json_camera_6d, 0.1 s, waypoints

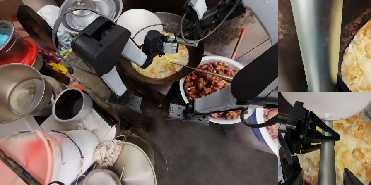R 210 -286 424, -48 -15 87, 52 -84 14, 46. L 168 -316 530, 64 -67 37, 18 61 78, 22. Camera 798, -12 -29 -95
{"right": {"position": [0.210, -0.286, 0.424], "rotation": [-0.707, -0.519, -0.480, 0.523, -0.841, 0.139], "gripper": 0.046}, "left": {"position": [0.168, -0.316, 0.530], "rotation": [0.745, 0.433, -0.508, 0.177, 0.606, 0.775], "gripper": 0.022}}

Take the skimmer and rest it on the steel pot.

{"right": {"position": [0.235, -0.283, 0.400], "rotation": [-0.757, -0.533, -0.378, 0.541, -0.835, 0.096], "gripper": 0.049}, "left": {"position": [0.167, -0.318, 0.528], "rotation": [0.751, 0.444, -0.488, 0.169, 0.585, 0.793], "gripper": 0.000}}
